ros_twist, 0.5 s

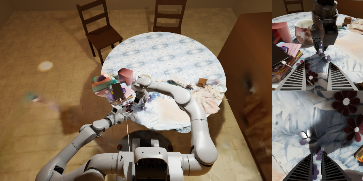R 571 22 29, 15 -7 -99, 45 90 0, 22. L 437 138 142, 67 -47 -58, -57 -82 0, 59. Camera -122 35 1264, 54 3 -84, 2 -100 -3

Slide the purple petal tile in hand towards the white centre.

right_twist: {linear: {x: 0.001, y: 0.000, z: 0.000}, angular: {x: -0.01, y: 0.00, z: -0.01}}
right_gripper: {position: 0.023}
left_twist: {linear: {x: 0.000, y: 0.000, z: 0.000}, angular: {x: 0.00, y: 0.00, z: 0.00}}
left_gripper: {position: 0.060}
